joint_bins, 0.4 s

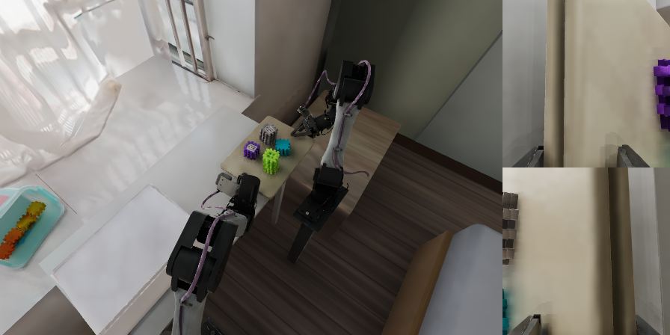R joints -65 127 70 -74 -53 -68, 225 -473 46, 55 70 -45, 1 -55 -84, 38. L joints -70 126 65 30 -20 -79, 244 -180 52, 61 -63 -48, 4 -58 81, 31. Camera -88 171 861, 36 -42 -83, -76 -65 0

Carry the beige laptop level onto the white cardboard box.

128 122 129 121 128 128 0 128 121 129 120 128 128 1
